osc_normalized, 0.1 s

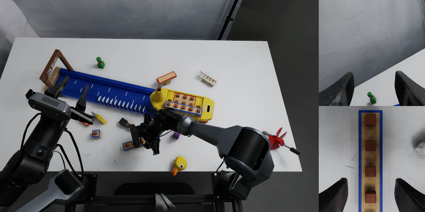R 173 41 62, -8 33 -94, 97 26 1, 53. L 242 212 392, 96 -25 -15, -29 -87 -39, 47. Camera -6 2 851, 38 -2 -92, -1 -100 2

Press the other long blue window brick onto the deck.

[-0.004, 0.010, -0.039, 0.000, 0.000, 0.000, -0.08, 0.000, 0.000, 0.000, 0.000, 0.000, 0.000, 0.05]
